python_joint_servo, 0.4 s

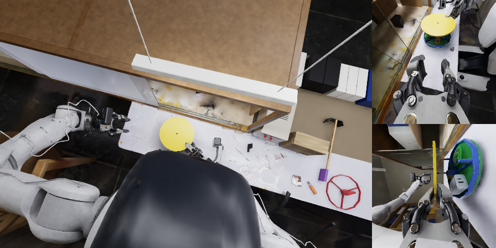R joints -93 -51 41 -97 15 -26 11, 253 13 76, 50 87 -6, -3 -5 -100, 5. L joints 85 -13 -47 -87 80 -40 52, 265 296 117, 19 -91 -38, -98 -20 0, 37. Camera 183 0 1027, 17 4 -98, 25 -97 0
right.servo_j([-1.623, -0.896, 0.711, -1.688, 0.270, -0.449, 0.184])
right.gripper.move(0.005)
left.servo_j([1.492, -0.230, -0.828, -1.512, 1.394, -0.692, 0.907])
left.gripper.move(0.037)

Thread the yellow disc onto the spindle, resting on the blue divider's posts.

right.servo_j([-1.609, -0.923, 0.704, -1.625, 0.266, -0.481, 0.196])
right.gripper.move(0.000)
